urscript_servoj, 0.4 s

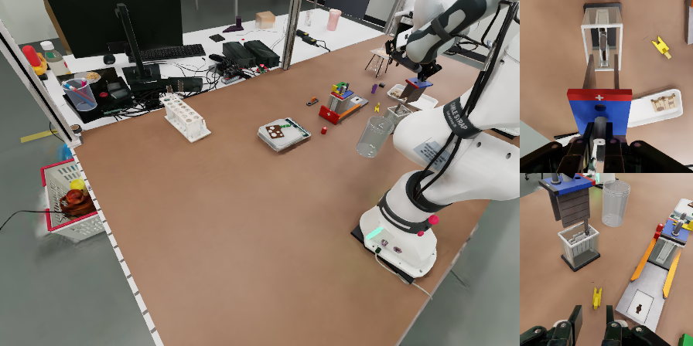R joints 35 17 -17 -116 55 109 -137, 460 -190 199, -36 65 -67, 84 54 7, 30. L joints -82 0 23 -132 -51 146 -93, 270 -12 257, -14 -56 -82, 97 -26 1, 16. Camera 4 1103 672, 47 -47 -75, -64 -76 8
servoj([0.6050, 0.3052, -0.3030, -2.0309, 0.9601, 1.8940, -2.3958]) # right
rq_move(170) # right
servoj([-1.4257, -0.0066, 0.4028, -2.2957, -0.8860, 2.5521, -1.6170]) # left
rq_move(209) # left

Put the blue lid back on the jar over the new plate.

rq_move(167) # right
servoj([-1.4124, -0.0378, 0.4175, -2.3157, -0.8654, 2.5242, -1.6138]) # left
rq_move(255) # left
